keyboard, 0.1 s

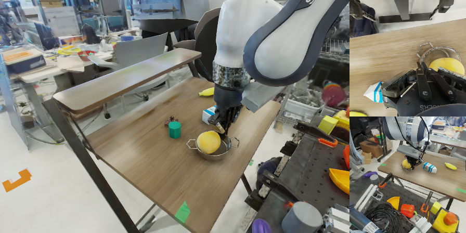R 142 360 415, 3 100 -2, -71 1 -70, 7. Camera 401, 0 58 81, 100 -1 0

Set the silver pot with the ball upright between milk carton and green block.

> f2 x7
